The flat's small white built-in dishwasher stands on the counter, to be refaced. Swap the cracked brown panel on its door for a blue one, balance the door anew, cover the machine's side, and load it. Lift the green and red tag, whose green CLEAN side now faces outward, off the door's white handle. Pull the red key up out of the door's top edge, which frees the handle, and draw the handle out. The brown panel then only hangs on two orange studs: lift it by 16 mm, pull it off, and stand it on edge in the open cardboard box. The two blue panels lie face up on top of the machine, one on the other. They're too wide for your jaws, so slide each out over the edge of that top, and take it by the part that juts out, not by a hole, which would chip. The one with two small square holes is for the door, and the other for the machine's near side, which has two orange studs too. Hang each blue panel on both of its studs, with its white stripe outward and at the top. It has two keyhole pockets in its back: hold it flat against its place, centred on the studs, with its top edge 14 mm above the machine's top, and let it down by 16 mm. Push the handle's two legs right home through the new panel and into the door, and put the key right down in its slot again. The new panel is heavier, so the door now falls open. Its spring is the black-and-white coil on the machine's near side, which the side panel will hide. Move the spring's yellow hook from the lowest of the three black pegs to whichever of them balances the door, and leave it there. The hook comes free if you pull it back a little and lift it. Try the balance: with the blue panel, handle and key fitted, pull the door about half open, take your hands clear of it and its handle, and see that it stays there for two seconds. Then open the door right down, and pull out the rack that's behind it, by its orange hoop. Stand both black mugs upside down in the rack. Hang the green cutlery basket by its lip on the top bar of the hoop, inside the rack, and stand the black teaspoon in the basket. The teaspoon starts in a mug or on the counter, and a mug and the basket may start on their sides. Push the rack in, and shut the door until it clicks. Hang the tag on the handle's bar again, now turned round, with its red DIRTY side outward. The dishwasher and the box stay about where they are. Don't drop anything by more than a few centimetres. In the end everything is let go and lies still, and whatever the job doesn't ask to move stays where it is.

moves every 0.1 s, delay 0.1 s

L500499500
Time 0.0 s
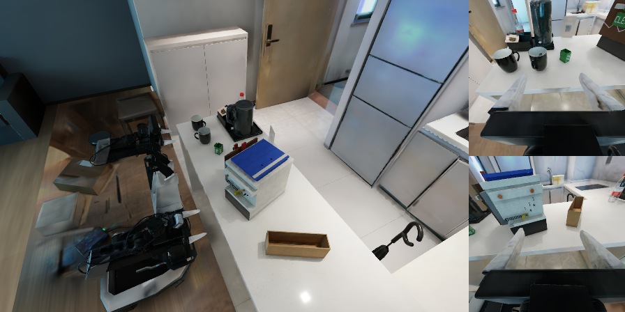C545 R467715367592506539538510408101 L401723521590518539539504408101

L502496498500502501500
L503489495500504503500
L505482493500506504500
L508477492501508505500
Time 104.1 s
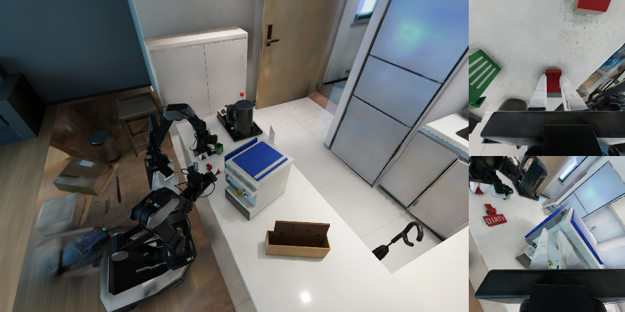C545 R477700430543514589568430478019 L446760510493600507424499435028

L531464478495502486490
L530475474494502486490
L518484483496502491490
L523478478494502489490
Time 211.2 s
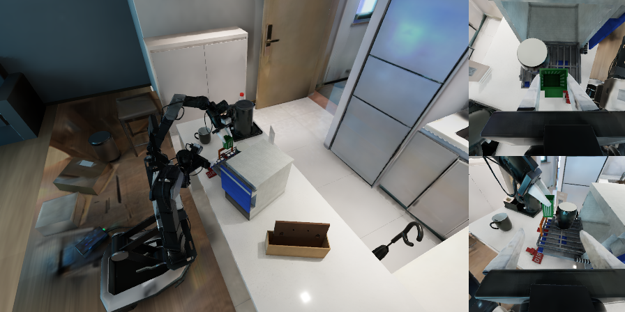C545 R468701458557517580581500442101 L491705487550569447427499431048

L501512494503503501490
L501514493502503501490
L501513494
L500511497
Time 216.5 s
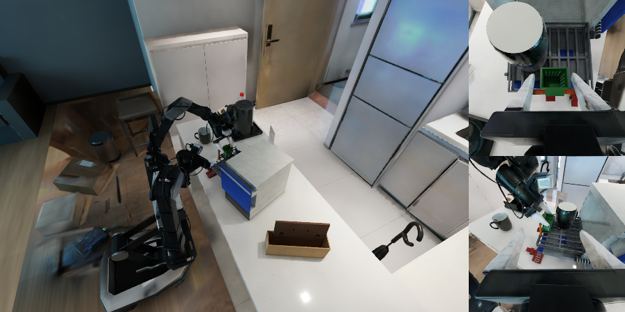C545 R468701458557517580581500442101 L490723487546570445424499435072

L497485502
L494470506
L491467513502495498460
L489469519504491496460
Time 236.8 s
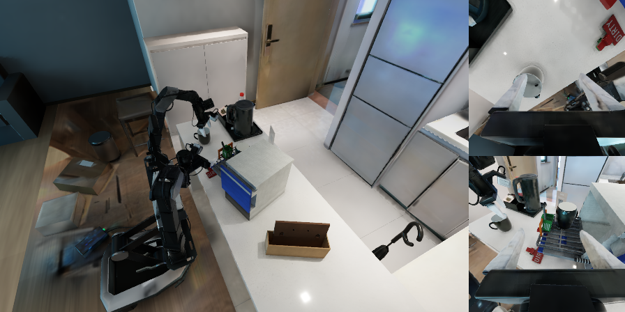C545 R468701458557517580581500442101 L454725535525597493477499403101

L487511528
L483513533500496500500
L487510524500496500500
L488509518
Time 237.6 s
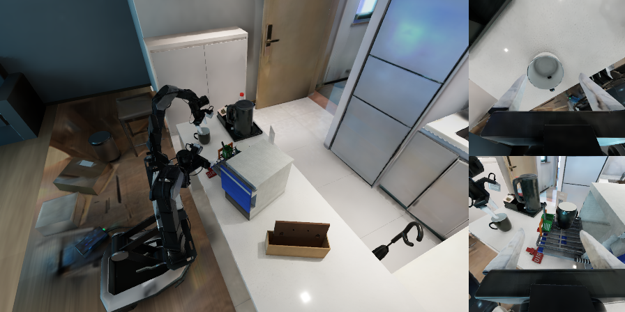C545 R468701458557517580581500442101 L446731551526596495481500402101

L493505508
L494504508
L494504508
L494504507500498500500
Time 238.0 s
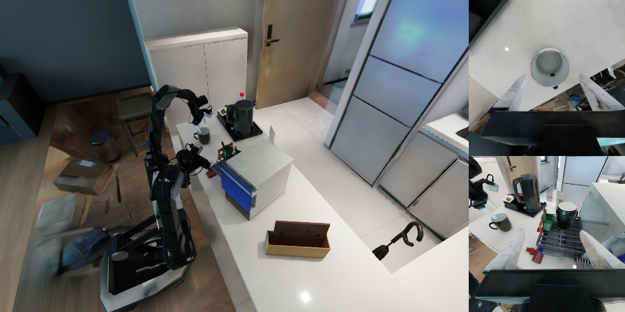C545 R468701458557517580581500442101 L444732554526597496481500402101

L494504507
L495503505
L497502503
L499501501
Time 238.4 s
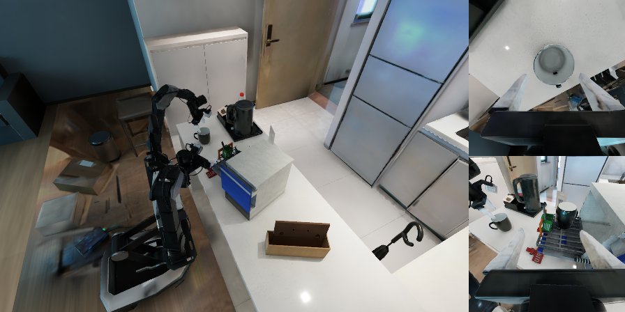C545 R468701458557517580581500442101 L442733556526597496483501401101

hold
hold
L501510499
L503518498
L502522496
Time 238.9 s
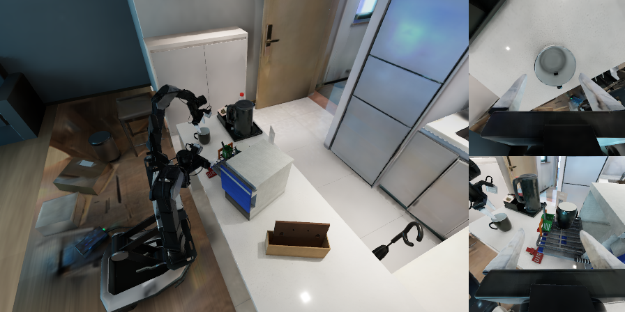C545 R468701458557517580581500442101 L443735556527596497483501401101

L502519496
L503515496
L502509497
L502508497
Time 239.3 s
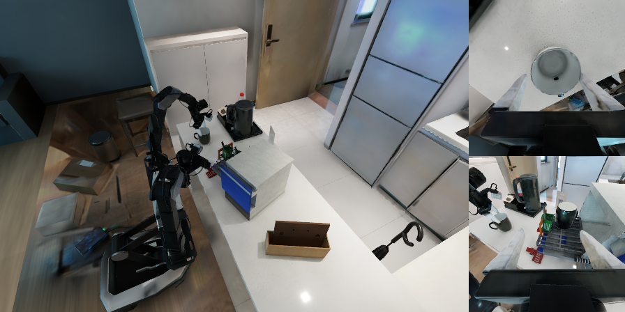C545 R468701458557517580581500442101 L443741556526596496483500401101

L502507497
L502509497
L501509497
L501509497
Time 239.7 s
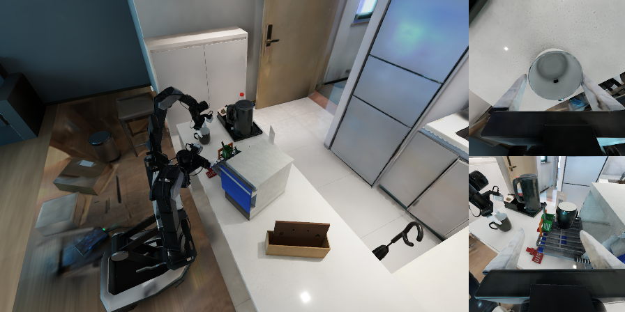C545 R468701458557517580581500442101 L444744555527596496483500401101

L501508497
L501505498500500500460
L501502499500500500460
L501501499501500500460
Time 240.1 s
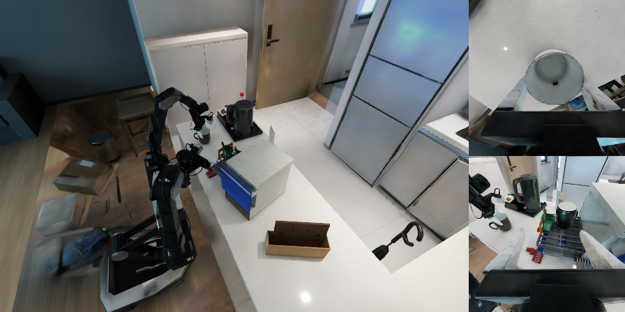C545 R468701458557517580581500442101 L444746555527596495483500401091

L501501499501501500460
L501501499500501501460
hold
hold
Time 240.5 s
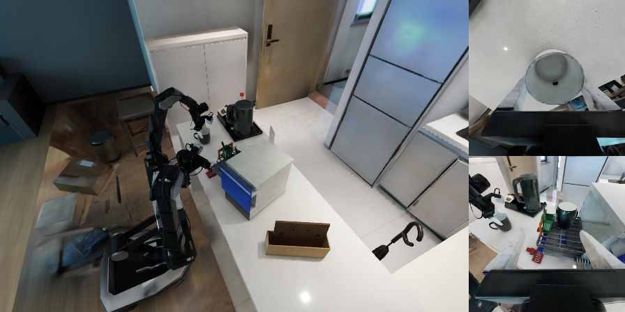C545 R468701458557517580581500442101 L445746555527596496483500401091

hold
hold
hold
hold
hold
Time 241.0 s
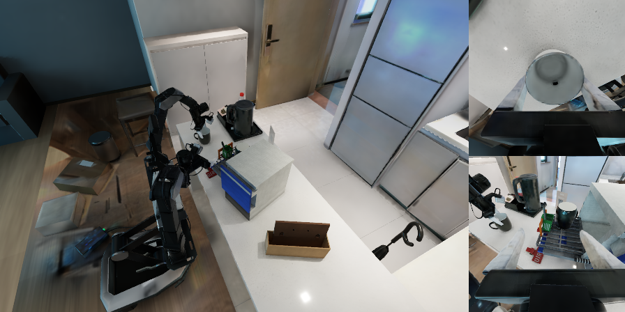C545 R468701458557517580581500442101 L445746555526596496483500401091

hold
R500498500503500504500 L501486497500500499490
R499497501505499508500 L503471495500501498490
R498496501506498510500 L505459494501502496490
R500495500505499507500 L509463500503501493490
R501494500505500507500 L513468491503503489490
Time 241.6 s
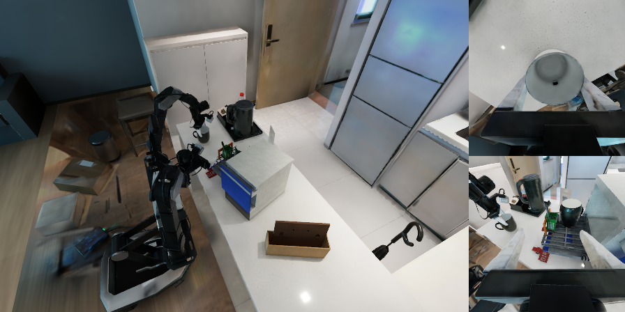C545 R467701459554519582582512444101 L445739552524597494481499402091

R500495501506499510500 L516473479502506487490
R500494501506499511500 L518471473502507486490
R500493500507499512500 L517470473502508485490
R499493500507499513500 L515471472501508484490
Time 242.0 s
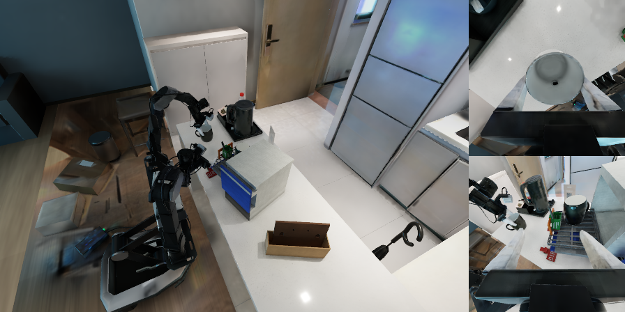C545 R466700459550520585580528447101 L450732545536593493474503404091

R500494500506499510500 L512474476501507485490
R500493500506499511500 L510473475502508485490
R499493500507499514500 L510471473502509483490
R500493499505500510500 L509473476501507485490
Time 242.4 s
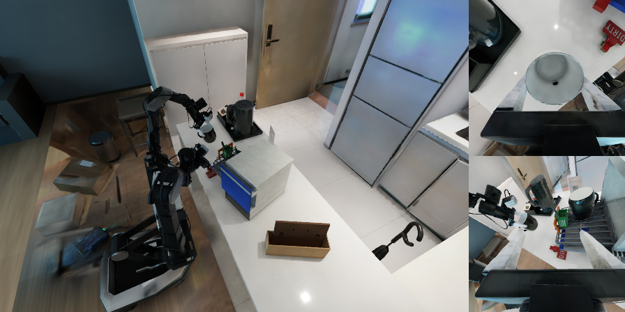C545 R465698460544521587574546451101 L455725535550586488464508407091

R500493499505500511500 L507472477501507485490
R498493499506499515500 L507470474501509483490
R500493499505499510500 L505473478501508485490
R500492499505499511500 L503472478502508484490
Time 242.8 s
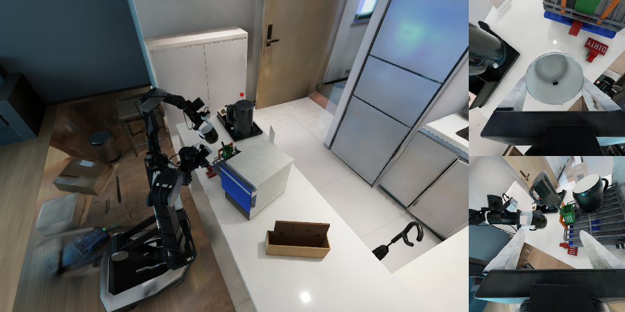C545 R464697460539523589566561456101 L458718525561577482456515411091

R498493499506499516500 L503470475502509482490
R500493498504500510500 L502474480501507485490
R499492498504500510500 L501473480502508484490
R497493498506499515500 L501471477502510482490
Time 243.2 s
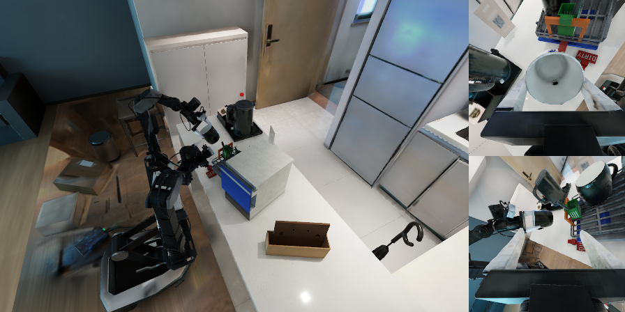C545 R463695459534523591554574461101 L458712517570567477450523416091

R497491497506499518500 L499466470502512479490
R498491496506499518500 L498464471502512478490
R498490496505499518500 L496467470502513478490
R498491496505500518500 L495468471502512479490
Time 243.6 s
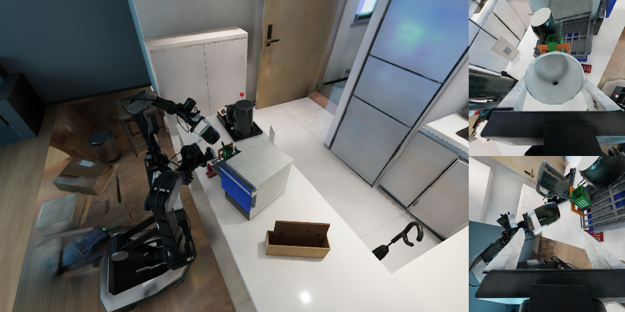C545 R461693459526525593534588467101 L459705506579551466444536425091

R497490496505500518500 L494469471502512479490
R496490496504499518500 L493468471502513479490
R496490495504499518500 L492469470501514479490
R497490494504500518500 L491471470500514479490
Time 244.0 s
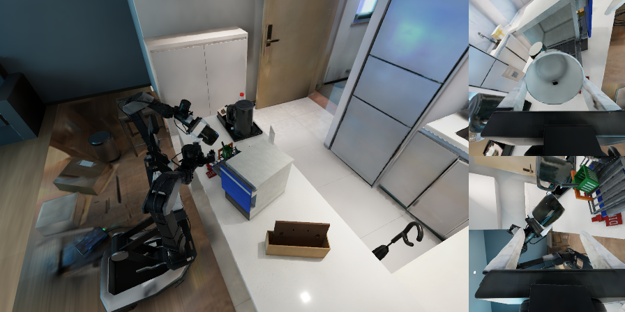C545 R459690457518526595509596473101 L457697495581534453442550436091

R497490494503500518500 L489473469500514480490
R496490494502500518500 L488474468500514480490
R496490494502500517500 L487476469500514482490
R497491494502500515500 L488479473499513484490
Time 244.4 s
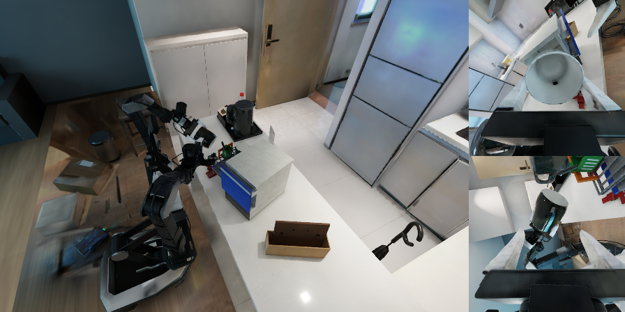C545 R457687456510527596484596475101 L454691483577517438443563447091

R498493495502500512500 L490483478499511487490
R500495497501500506500 L494486488499506491490
R500496498501500504500 L495487491499504493490
R499496498501500506500 L494486491499505492490
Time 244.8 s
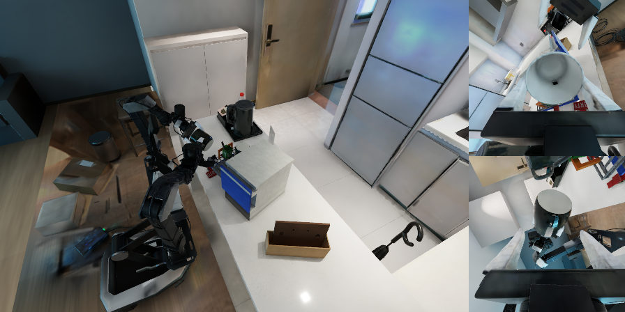C545 R456686454506526596471593477101 L452689475570510429443568454091

R499496497501500506500 L493486489499506492490
R500496497501500505500 L494487491499504493490
R500496498501500504500 L495487493499504493490
R500497498500500504500 L495486494499504493490
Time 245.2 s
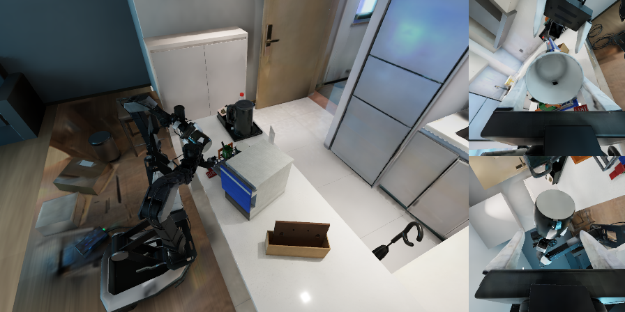C545 R455685453503526597463590477101 L450688471565506424443570457091

R500497498500500504500 L495487494499503493490
R500496498501501504500 L494487493499503492490
R500497498 L495488495500502493490
R500498499 L497488499500501495490
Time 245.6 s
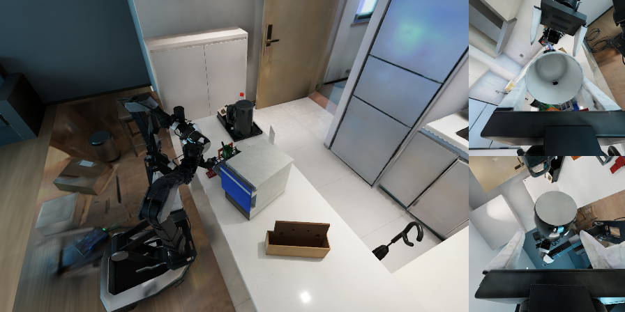C545 R455684453502526596459588477101 L449688468562504422444572459091

L498488501499500496490
L498487502499500495490
L498486502499500494490
L498486501499500495490
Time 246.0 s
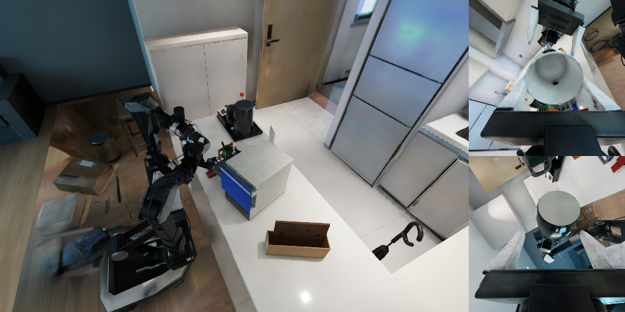C545 R455684453502526597459588478101 L449688468562504421443572459091

L498489501499500496490
L499492501
L500496501
hold
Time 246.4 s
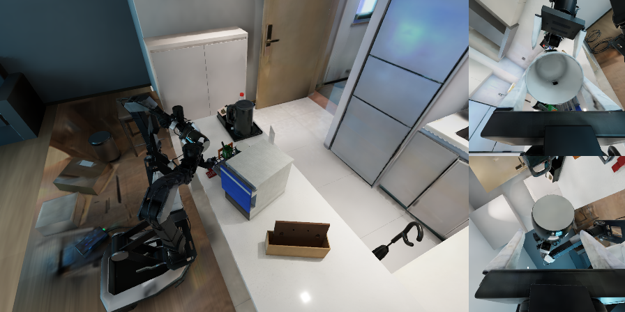C545 R455684453502525597459588478101 L448685468561501421446574459091

hold
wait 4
R500502509
R500504519
R500507524
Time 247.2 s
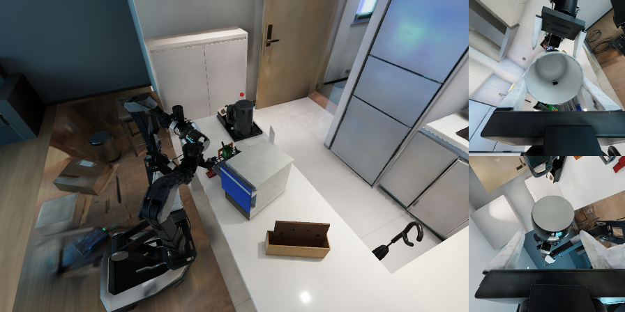C545 R455683454503525597459589479101 L448685468561501421446574459091

R499508522
R499506518
R498503511500499501500
R498502509
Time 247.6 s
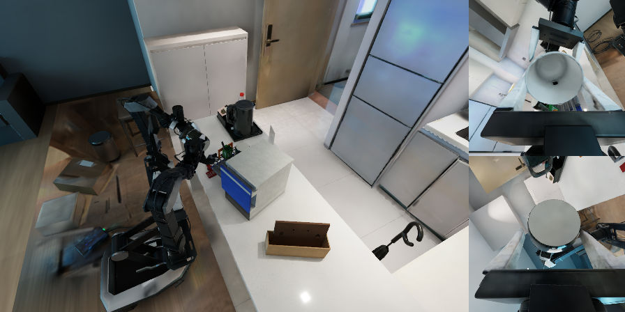C545 R455686461503525597458588478101 L448685468561501421446574459091

R499502509
R499502510
R499503509
R499502509
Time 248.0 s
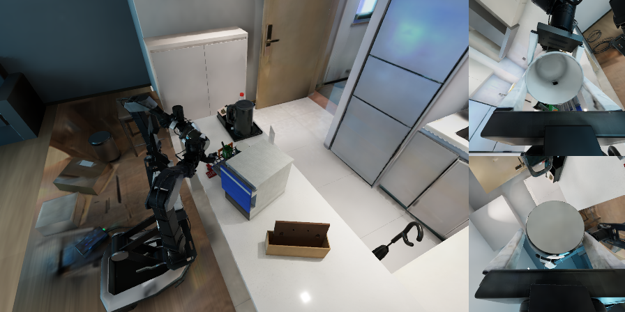C545 R455686464503525597458588478101 L448685468561501421446574459091

R499502510
R499502507
R498502504500499500460
R499501502500499500460
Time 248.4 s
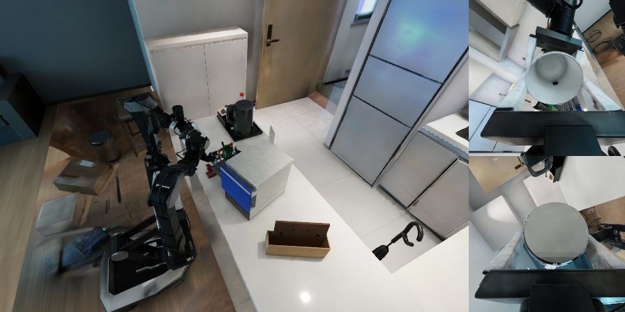C545 R455687466502525597458588478097 L448685468561501421446574459091

R499499502500499500460
R500499502500500500460
R500500502500500500460
hold
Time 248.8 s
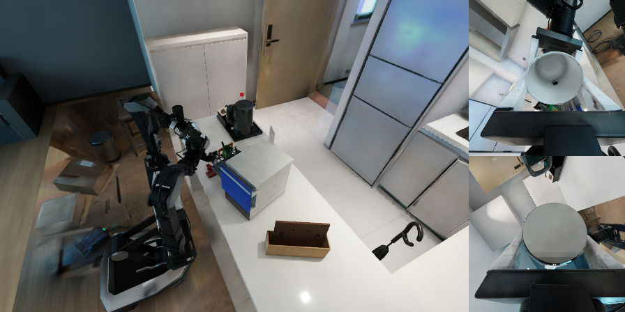C545 R455687466502526597458588478093 L448685468562500421447574459091

hold
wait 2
L500501499500500500514
L500501499500500500511
L499501499500500500510
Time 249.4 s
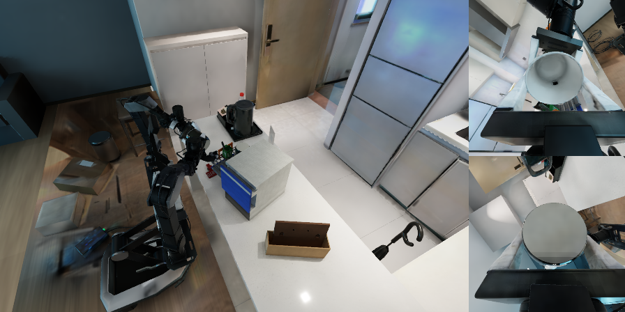C545 R455688467502526597458588477093 L448684468562500421447574459096

R499497499 L499504500
R499494498 L500503500
R499495498 L500503500
R499495498 L500504500
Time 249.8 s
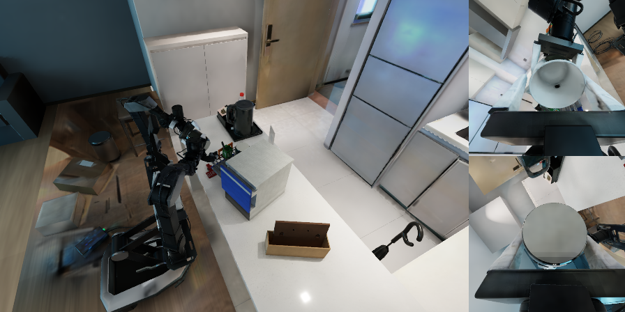C545 R455689467502527596457587476093 L448684468561499421448575459101

R500496499 L491503512
R500497500 L482502524
L483501526
L488506526499497506460
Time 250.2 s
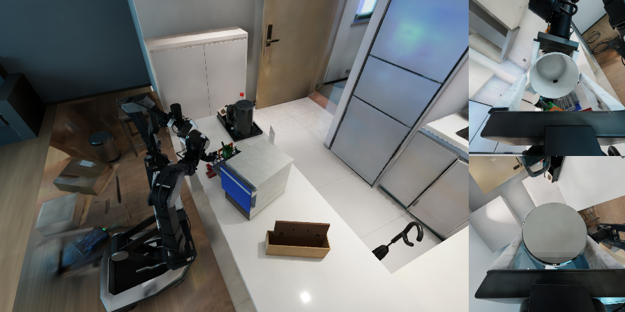C545 R455688467502527596457587477093 L444684473561500420447575460101

L489513527497496511460
R510501502498503492490 L497517524495494515460
R519503504495505485490 L504520517494494517460
R522505504492506483490 L512522512494496518460
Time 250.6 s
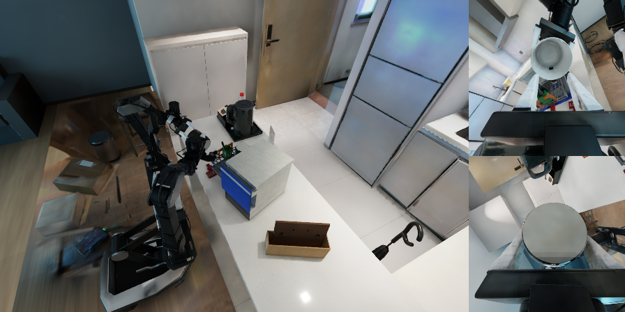C545 R456688467506528596464590476093 L441688481564505423439564453049

R521506503491506484490 L517523512493497518460
R520505502490506485490 L524523512493498518476
R518503501490506485490 L529524511493499518493
R511502501494504491490 L521517507495499512500
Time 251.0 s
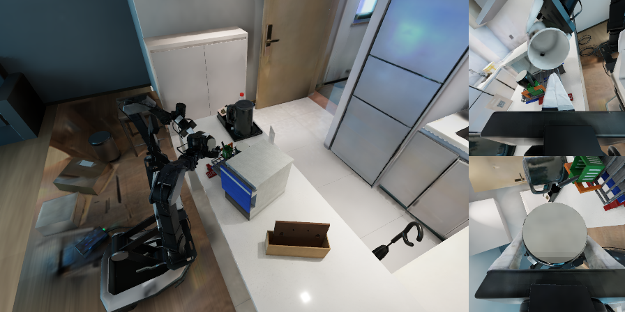C545 R464689468520536591483593467093 L447696485564513424428544446000

R508502501494502492490 L521517508496499510500
R509503500492502489490 L524520510495499511500
R509503500492503490490 L526523511495499513500
R508502500492502490490 L523527513495498514500
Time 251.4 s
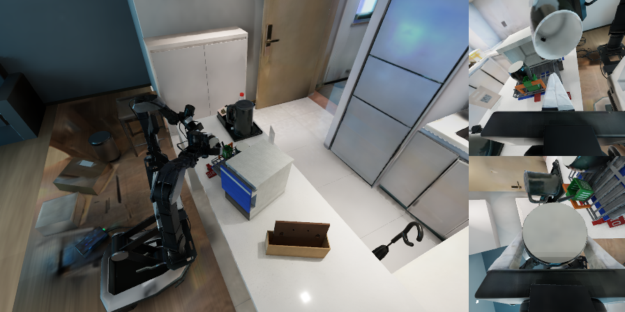C545 R468689467530540587495591459093 L456703488563517424423529443000

R508503499491502489490 L521527516495497513500
R507503499492502491490 L518525516495497511500
R507503499490502490490 L513527520494495513500
R509503499488502487490 L509528524494493515500
